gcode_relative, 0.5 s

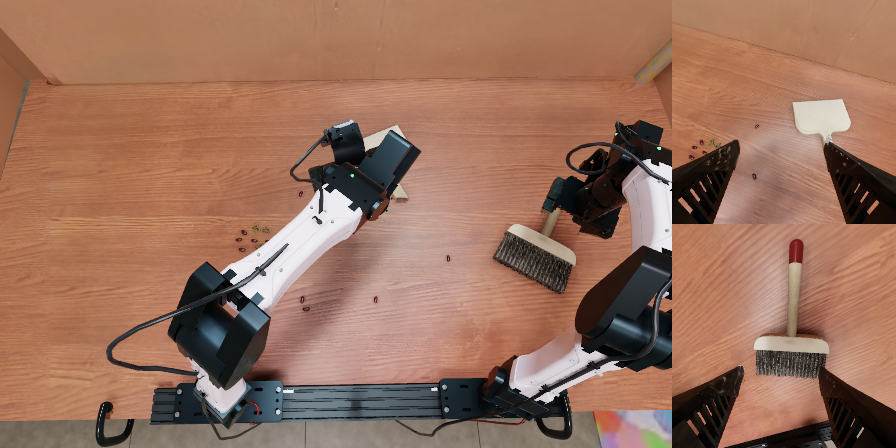R 326 -403 127, 8 0 -100, -50 -87 -4, 79. L 406 33 196, 68 20 -70, 32 -95 4, 87. Camera 20 52 897, 36 -1 -93, -1 -100 0

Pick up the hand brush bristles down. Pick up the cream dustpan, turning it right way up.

T1 G91 G1 X2.0 Y-12.4 Z-13.5 A1.4 B3.2 C-1.6 S78.4
T2 G91 G1 X-7.3 Y-107.7 Z-92.3 A5.9 B-2.1 C1.8 S85.8
